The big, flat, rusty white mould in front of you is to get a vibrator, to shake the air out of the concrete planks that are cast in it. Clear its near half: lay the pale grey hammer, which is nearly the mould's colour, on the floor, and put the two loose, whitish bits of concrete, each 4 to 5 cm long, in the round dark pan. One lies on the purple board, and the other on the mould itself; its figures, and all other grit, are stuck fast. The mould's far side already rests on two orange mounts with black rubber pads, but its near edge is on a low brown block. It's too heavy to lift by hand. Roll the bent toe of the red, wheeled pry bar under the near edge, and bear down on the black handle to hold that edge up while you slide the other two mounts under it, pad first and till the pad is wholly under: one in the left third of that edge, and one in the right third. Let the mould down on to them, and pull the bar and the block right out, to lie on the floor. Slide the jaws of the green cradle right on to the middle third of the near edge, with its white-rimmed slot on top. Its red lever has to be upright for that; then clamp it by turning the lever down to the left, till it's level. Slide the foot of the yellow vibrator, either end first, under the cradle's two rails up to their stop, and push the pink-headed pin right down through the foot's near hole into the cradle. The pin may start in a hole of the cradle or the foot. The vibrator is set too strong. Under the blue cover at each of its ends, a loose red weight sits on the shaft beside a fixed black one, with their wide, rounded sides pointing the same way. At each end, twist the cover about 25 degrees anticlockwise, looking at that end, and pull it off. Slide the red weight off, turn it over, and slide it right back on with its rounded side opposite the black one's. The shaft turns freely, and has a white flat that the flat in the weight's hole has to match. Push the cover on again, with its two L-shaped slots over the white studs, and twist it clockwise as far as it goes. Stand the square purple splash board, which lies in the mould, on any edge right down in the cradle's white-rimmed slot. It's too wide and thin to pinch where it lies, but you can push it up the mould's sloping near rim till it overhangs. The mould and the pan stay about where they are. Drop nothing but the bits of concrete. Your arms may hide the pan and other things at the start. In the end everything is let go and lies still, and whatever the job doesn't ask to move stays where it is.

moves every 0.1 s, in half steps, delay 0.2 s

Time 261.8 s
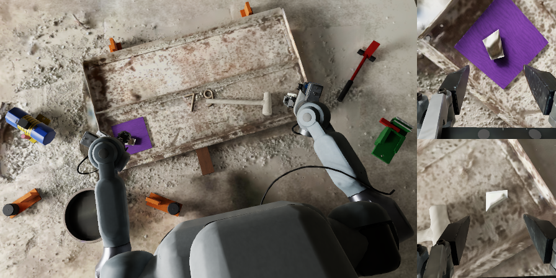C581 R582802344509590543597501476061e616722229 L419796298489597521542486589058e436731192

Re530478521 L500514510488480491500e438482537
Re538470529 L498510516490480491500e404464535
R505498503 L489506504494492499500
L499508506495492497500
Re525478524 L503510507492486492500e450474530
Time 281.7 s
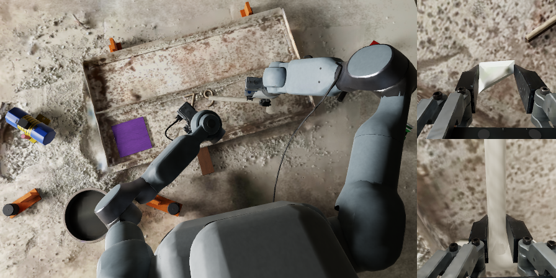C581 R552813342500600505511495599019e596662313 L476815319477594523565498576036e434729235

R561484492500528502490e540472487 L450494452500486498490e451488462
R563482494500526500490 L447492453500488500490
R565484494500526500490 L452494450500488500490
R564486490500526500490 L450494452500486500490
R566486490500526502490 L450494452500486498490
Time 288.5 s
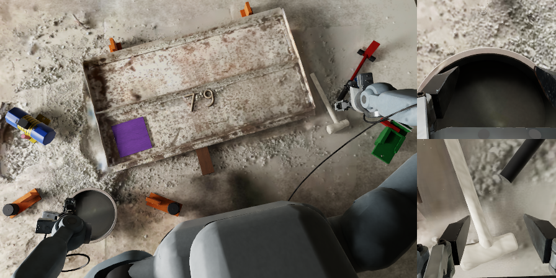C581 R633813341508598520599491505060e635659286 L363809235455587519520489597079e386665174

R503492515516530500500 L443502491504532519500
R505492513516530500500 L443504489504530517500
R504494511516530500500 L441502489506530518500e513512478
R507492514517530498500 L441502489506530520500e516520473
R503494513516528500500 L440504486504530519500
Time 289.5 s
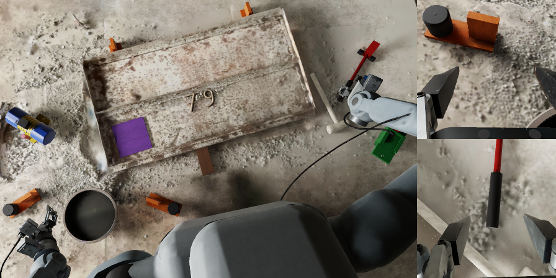C581 R639807352526587541588496453060e639663280 L339810235452569554570493571079e390670168

R490504498 L473500494503508507500e517522481
R493504496500502500500 L475500492501506506500
R495506495500502500500 L479498501503510507500
R491506496500502502500 L478500497503508507500
R493506494 L482500498501508506500
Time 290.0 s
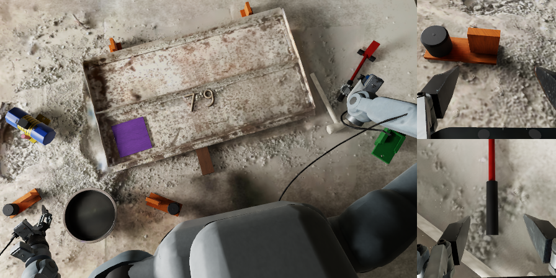C581 R640806354529585543585498447060e638663280 L333810235454564562579496562079e392675166

R495504497500500500500 L482498498501508506500
R495504497502502500500 L482500498503508507500e515522489
R495506495 L482502496503508505500e517524488
R494506492 L484500496
R491506494 L488496499
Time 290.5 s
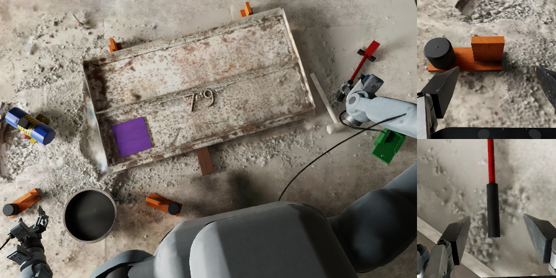C581 R640806354530585544583499445060e638664280 L330810234457561567584499555079e394679165

R491506494
R491506494
R493506494
R493506494
R495504495
R495504495
R495504495
R495504495
R497504495
R498502498
hold
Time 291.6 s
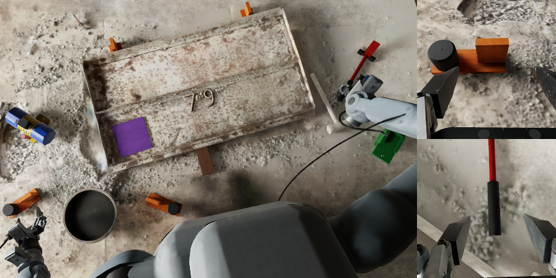C581 R639806354530585544584499445060e638664281 L329810234457561567584499555079e395681165

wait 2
R503528505488500508500 L488516518
R506554512476500513500 L474532533500498500500
R520556527479502512500 L466536539
R526550529484502509500 L467534536
R527532518491502504500 L477522521
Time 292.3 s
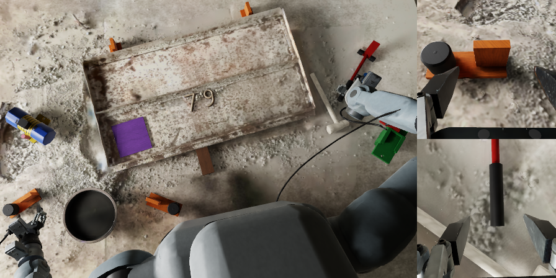C581 R638816354521593531584499446060e634668284 L326815240457561566583499555079e397687168

R523524516e490536498 L482516516
R517528514e491540494 L486520515
R512530511 L488518518
R512522511 L487516513
R512514509 L490512508
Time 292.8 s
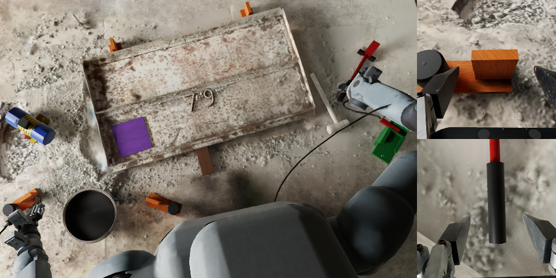C581 R641825358519594527584499446060e629677287 L321820246456561566583499556079e399696174

R509512506 L492510506
R506512508 L495510505
R507512506 L496510507
R509510506e498520491 L496510507
R509510506e498522489 L496510507
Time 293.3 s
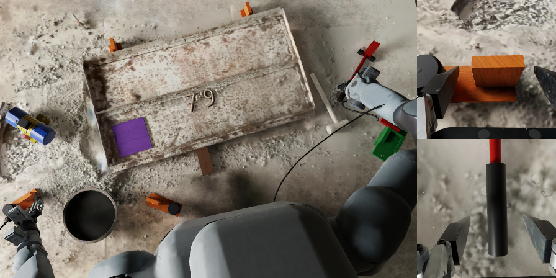C581 R642829359519594527584499446060e626681288 L319822248456561566583499556079e400700178

R507508506 L497508505
R505502505 L500504500
R503500503
hold
hold
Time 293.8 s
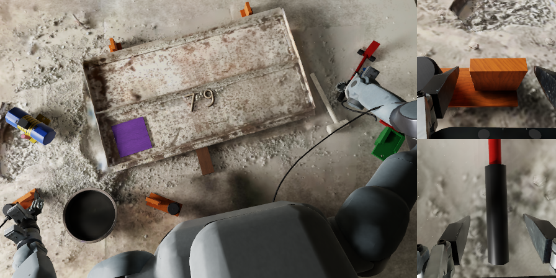C581 R643831360519594527584498445060e625684287 L318823249456561566583499556079e400702180

hold
R502498502
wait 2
R502498502500500500460 L500500500500500500460
R502498502500500500460 L500500500500500500460
R502498502500500498460 L500500500500500500460
R502498502500500498471 L500500500500500500460
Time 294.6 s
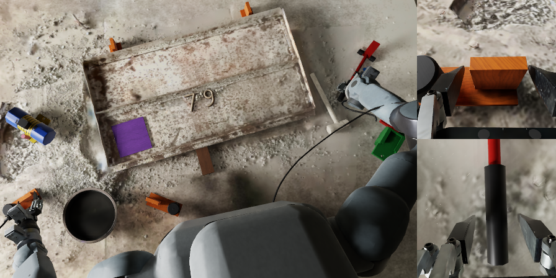C581 R643831359519594527584498445029e625684287 L318824249456561566583499556052e400702179

R500498502500500500479 L500500500500500500460
R500498502502500500479 L500500500500500500460
R500498502502500500479
hold
hold
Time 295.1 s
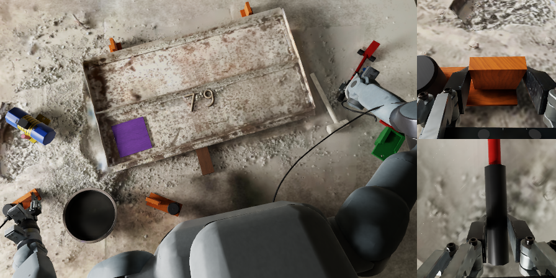C581 R643831360520594527584498445022e625684287 L318824249456561566583499556052e400702179

hold
R504498501
R504498501
R503500503
hold
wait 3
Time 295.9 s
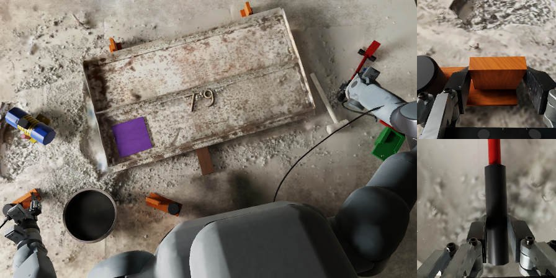C581 R643830360520594528584499445022e627682286 L318824249456561566583499556052e399699178

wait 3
R495468495498498500490 L514460503500502500490
R492436492496496499490 L530420505500506500490
R484422490494492501490 L561414518502516500490
R469430483491488502490 L593432525502520498490
R459436472489484504490 L604446520501522496490
R458436468487482503490e536456467 L600444521500522498490
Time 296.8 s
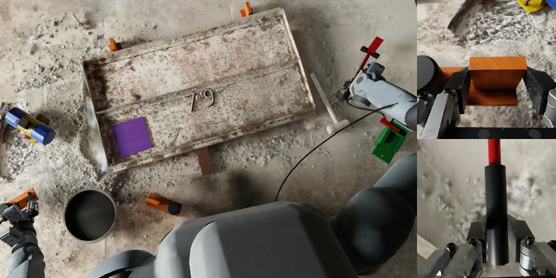C581 R641817357519595524586495450022e633673283 L328809249460561569587500550052e393683171

R462446471487482501490e530468468 L588458518500518500490e486440491
R460454478491484504490 L584474517500518498490e499464485
R464458479491486504490 L571478512502514498490
R472458479490488500490 L566482515502514500490
R470458479490486500490 L570490516500516500490
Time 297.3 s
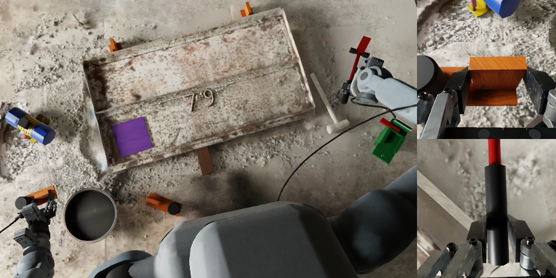C581 R633805349515598516593492464022e640664277 L350799253473561575594500534052e389668168

R468458478491486502490 L570494516500516498490e510498482
R473460475491486502490 L571496514502516498490e517506471
R473460475491486502490 L569494514502514500490
R471460475491486502490 L566494517502514500490
R471462473492486500490 L572496518502514498490e512508482
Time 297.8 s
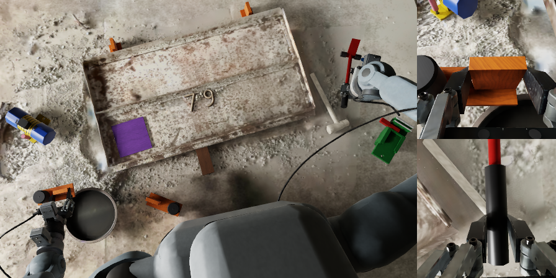C581 R626795342513599508597489477022e643659273 L368798255484561577598500520052e390666166

R470464471490486500490 L573498515502514500490e518512475
R470466471489486502490 L567496513502514500490
R472470469491486502490 L566494515502514500490
R475474466492486500490 L571496514500516500490
R474476463492486500490 L572498517500516498490e514512483
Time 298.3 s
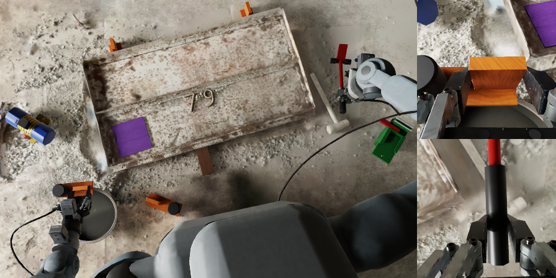C581 R620787334512599500599488490022e645655271 L386798258495561579600501506052e392667163

R477478468493488503490 L570496518502514498490e517516479
R482482469491490502490 L568494518502514498490
R484486472492490500490 L568494518502514500490
R485488476496492499490 L568496518502514500490
R487492475496494499490 L572496517502516498490
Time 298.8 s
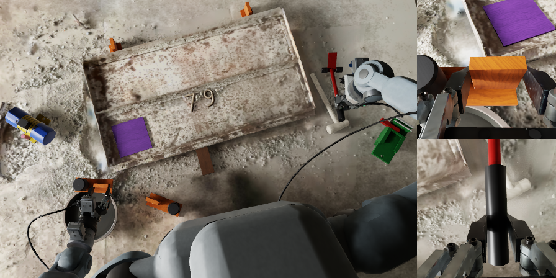C581 R615783326512599494599488501022e645648271 L404798261506561579600500492052e394669161

R487494476496494501490 L570496518502516498490
R488494479496494501490 L570496516500514500490e512518491
R488492481496494501490 L572496517500514500490e515520489
R488494479496494501490 L569494520502514498490
R486494472494492501490 L569494520502514498490
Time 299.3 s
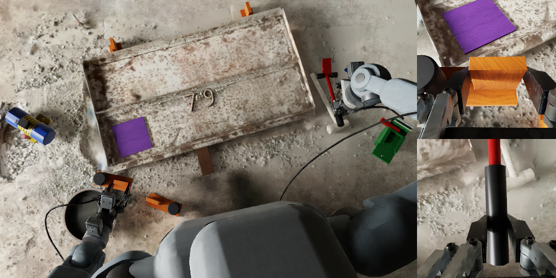C581 R613781321512599491599488506022e644644273 L423799263518562577597500478052e395673161

R482494463492490500490e491476514 L572496517502516498490
R482494461494490501490 L570494516502516498490
R481496457494490501490 L570496518502514500490
R481498450492488500490e491480512 L574496519502514500490
R483498451492488500490e486476517 L572494518502514498490
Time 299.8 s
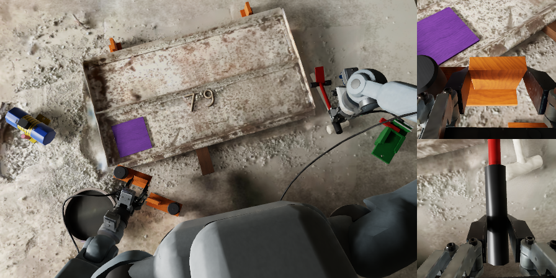C581 R609780312513598487598489514022e642639275 L441799266528562573593500464052e397678161

R482496453492488500490 L570494518502516498490
R481498448492488500490 L572496517502516498490
R479498448492488500490 L572496517502514498490
R480498446490488500490e477474528 L572498518502514498490
R482498445490488500490e469466538 L572500518502516498490
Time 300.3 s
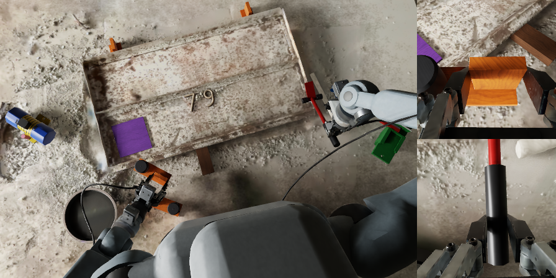C581 R605780300514597481597491524022e640636277 L459799268539561569587500451052e400685162

R483496447492488500490 L570500518500516500490
R484498445491488502490 L570500518500514500490e526542504
R481500447491488502490e467478536 L574498519502514498490e528544502
R482500445490488500490e454472549 L570500516502514498490
R486498445490488498490 L568502518502516498490
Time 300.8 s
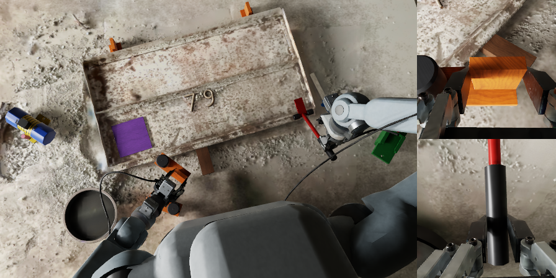C581 R600780287515596476594494534022e635632283 L478801271548562562579499439052e405695164

R483502441490490500490 L570506518502516498490
R483502441489490502490e455490543 L568508516502514500490
R484514453491490502490e442496556 L569508514500514500490
R493528459492490498490 L570508516500516500490
R495534460492492498490 L566508517502514500490
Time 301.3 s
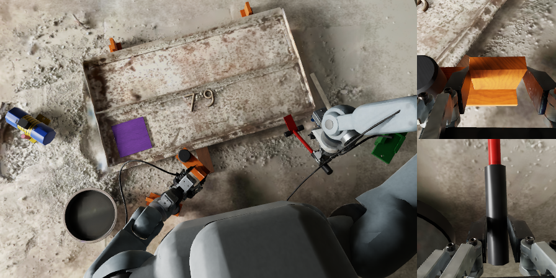C581 R596782276518594471590497543022e625630294 L496803273557561555570499428052e411706169

R493536476496496499490 L568508516502514498490
R495540485498498500490e458530540 L571510514500516498490
R496540489e452528540 L566510515500514500490
R502536492498496500490 L566508517500514500490e536540529
R501534496 L571508514500516500490
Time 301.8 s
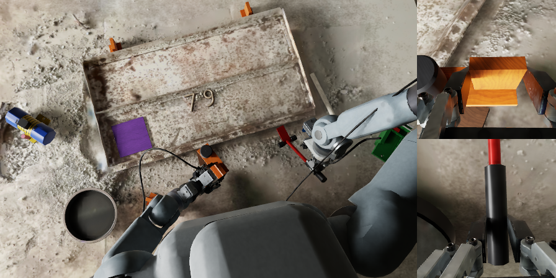C581 R594791271519593468588498547022e616637303 L514805276564561547559500420052e417716176

R497534503 L566508517502514500490
R494524509 L566510515502514500490
R493512513e474508517 L569512514500516500490
R493508513e472502516 L569510514500516500490
R494506515 L566514517502514500490
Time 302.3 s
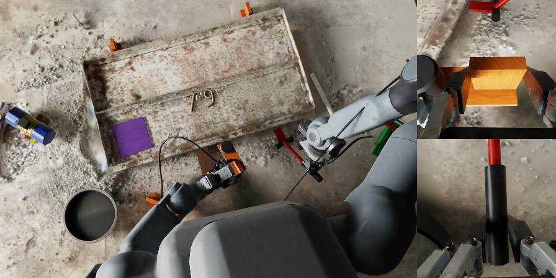C581 R592798272519593468588499548022e611643307 L532808278570561537547499412052e426725185

R494504515 L567520513500514500490
R490500516 L565524513500514500490
R490500516 L557530513500514500490
R491500514e473496512 L549530511500512500490
R493500513e470494514 L539530511502508500490
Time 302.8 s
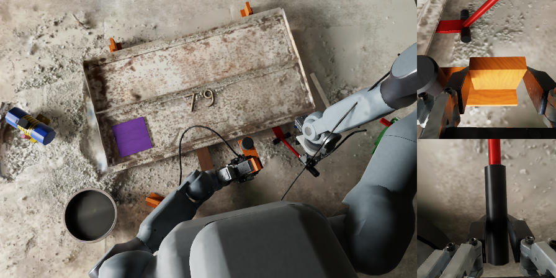C581 R590799277519593468588498548022e606643310 L549813280574561527535499406052e435732196

R497498512 L533522508502508500490
R500498508 L523518505
R498498508 L515516507500504500490
R494498509e477496509 L511516505
R493498511e473494510 L509514506
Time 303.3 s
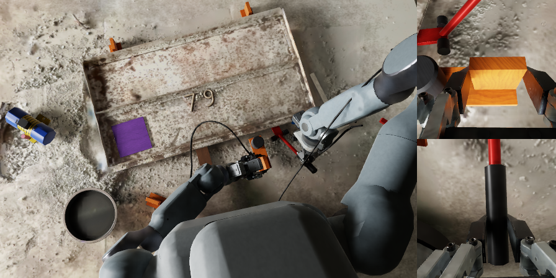C581 R589799279519593468588498548022e602642312 L556818281576561523529500404052e441735204

R498500510 L509510506
R500500508 L509510506502502500490e499500520
R499498506 L509510506e499500524
R497498505 L507510506
R497498503e475496509 L505508505
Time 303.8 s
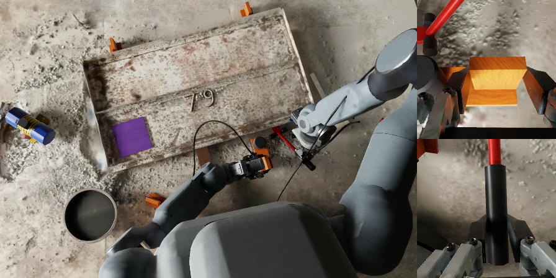C581 R587799282519593468588498548022e598641313 L558822282576562522528500404052e443735207

Re475496509 L503500505
R504498501 L503498507
L503496507
L503496507
L503496507
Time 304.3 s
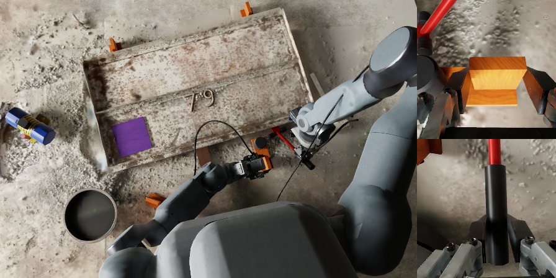C581 R587799282519593468588498548022e596641314 L558823282576562522528500404052e443735208

L503496507
L503496507
L501498504
hold
hold
hold
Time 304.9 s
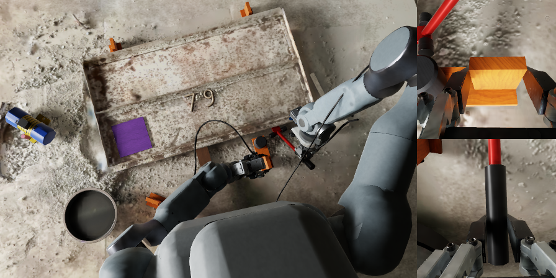C581 R587799282519593468588498548022e597641313 L559823282576561522528500404052e443735208

hold
R505516489509500504490
R511530480518500510490
R517534463518502510490
R514536464520502511490
R511538470520500513490
R511542470520502513490
R509544471520502513490e547556474
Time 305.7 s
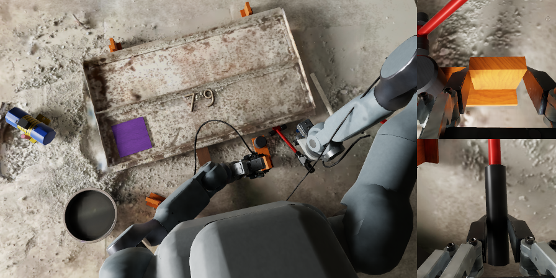C581 R589807280509599488588497548022e605648310 L559823282576561522528500404052e443735208

R508544473520500513490e546560471
R507544477518500512490
R507546479518500510490
R506544481518500510490
R504540482514500509490
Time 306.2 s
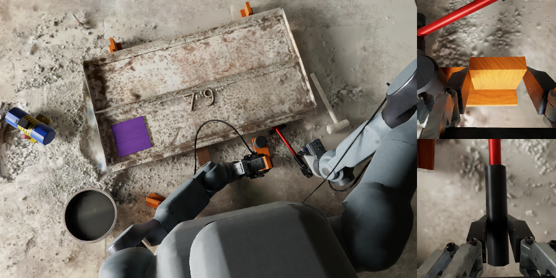C581 R590818278498600509588498547022e613660305 L559823282576561522528500404052e443735208

R506532485511500507490
R506520485e524526477
R506516485502500502490e529520474
R505518487503500503490
R505520487505500503490
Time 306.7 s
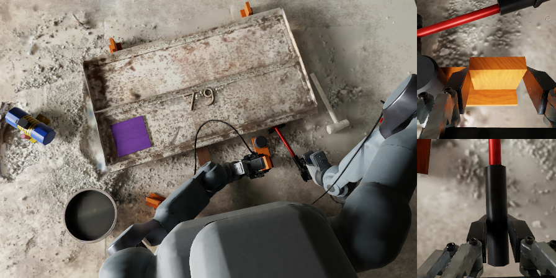C581 R590823278492598520588498547022e617671300 L559823282576561522528500404052e443735208

R505520487503500503490
R505518487503498503490e527522471
R505518487503498503490e533520464
R505514487
R506510485
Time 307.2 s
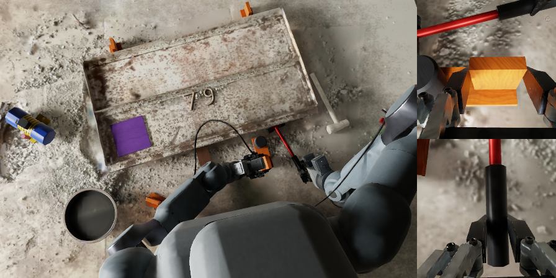C581 R590827278487596527588499547022e620675296 L559823282576561522528500404052e443735208

R506506485
R507506485
R507504485
R506504485
R506504485
R507504485
R507504485
R506504485
R506504485
R507504485
R507504485
R506504485
R506504485 L494500519
R507504485 L489500540
R507504485 L484500554
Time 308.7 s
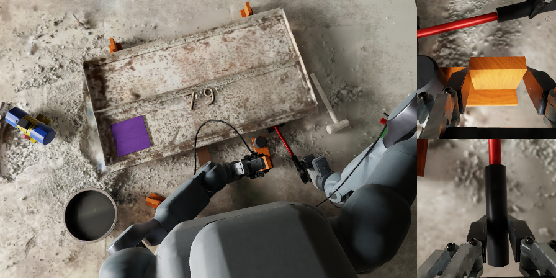C581 R590827278487595527589499546022e622676294 L559823283576561522528500404052e444735210

R506504485 L484500550
R506504485 L483502545
R507504485 L486502542e493496541
R507504485 L489502530e492494535
R506504485 L489504522
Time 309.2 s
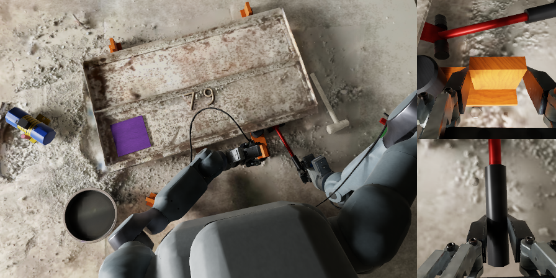C581 R590827278487595527589499546022e622676294 L555822296576561522529500404052e444735217

R506504485 L490504516
R507504485 L494502517
R507504485 L496500516
R506504485 L495502513
R506504485 L496502509e491494521
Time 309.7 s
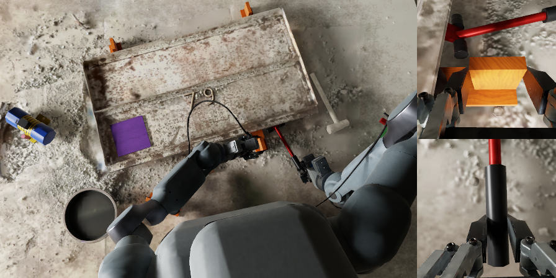C581 R590827278487595527589499546022e622676294 L553823301576561522528500404052e443734223

R507504485 L496504509e491494523
R507504485 L494510509
R506504485 L493510505
R506504485 L498504500
R507504485
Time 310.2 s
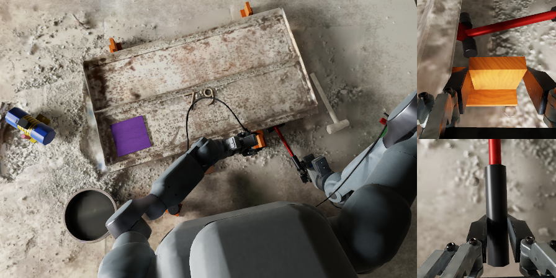C581 R590827278487595527589499546022e622676294 L552824304576561523528500404052e443734226

R507504485
R506504485
R506504485
R507504485
R507504485
R506504485
R506504485
R507504485
R507504485
R506504485
R506504485
R507504485 L500502500500502500514
R507504485 L500502500500502500514
R506504485 L500500500500500500512
R506504485 L497500503
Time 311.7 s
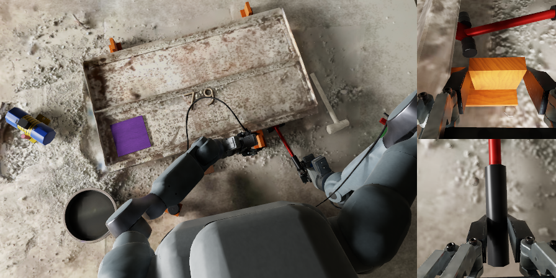C581 R590827278487595527589499546022e622676294 L553824303576561521527500404061e442734226

R507504485 L497500505
R507504485 L497500505
R506504485 L497500505
R506504485 L473482500
R507504485 L450464493
R507504485 L440460484
R506504485 L448458478500504502500
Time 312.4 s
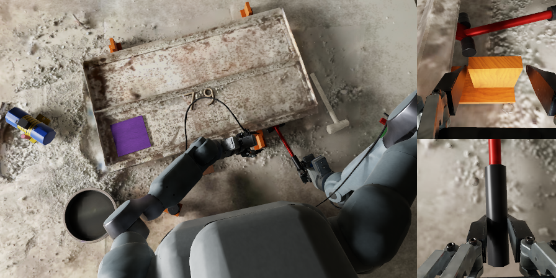C581 R590827278487595527589499546022e622676294 L547821303576562522528500404064e438732224

R506504485 L449462470499508506500
R507504485 L445464471500508508500
R507504485 L446468469502510509500
R506504485 L446470467502512509500
R506504485 L444472465500512510500
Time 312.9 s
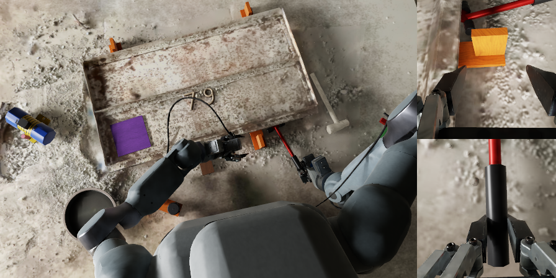C581 R590827278487595527589499546022e622676294 L532812296573566518522501403065e423727219

R507504485 L444472467502510511500
R507504485 L446470467502510511500
R506504485 L444472465500512510500
R506504485 L444472467500512510500
R507504485 L442474468502510511500
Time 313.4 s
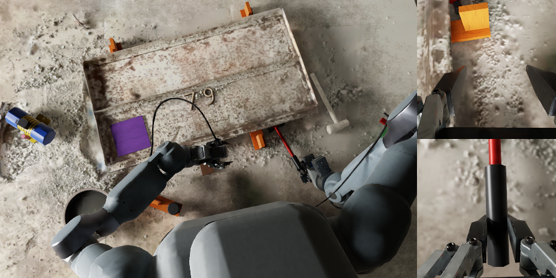C581 R590827278487595527589499546022e622676294 L517806287568573511513503401065e410719215

R507504485 L444476467502510511500
R506504485 L443478464500510510500
R506504485 L443480464500512510500e466466478
R507504485 L440482466500512510500e468466476
R507504485 L442484466500510510500
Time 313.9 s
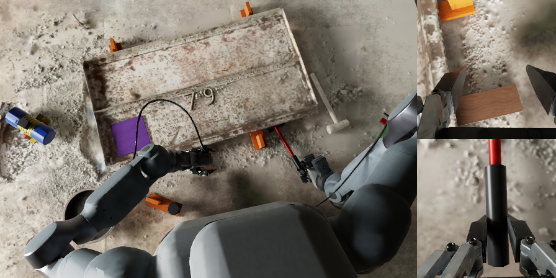C581 R590827278487595527589499546022e622676294 L501801279561579506503505400065e399709211

R507504485 L438488465502510511500
R506504485 L441490464500512510500
R506504485 L439492461499512512500
R507504485 L441494464500510510500
R507504485 L439496461500512510500
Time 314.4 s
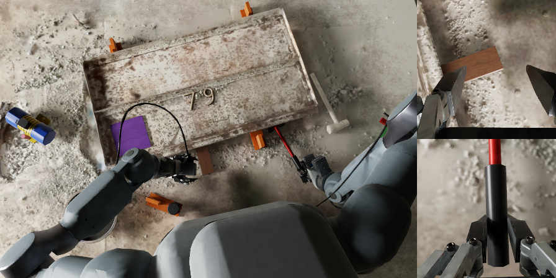C581 R590827278487595527589499546022e622676294 L484798271553585501493505400065e391698206

R506504485 L437502461499512512500
R506504485 L439502461499510512500
R507504485 L439504461500510510500
R507504485 L440506459500512510500
R506504485 L437510461499512512500
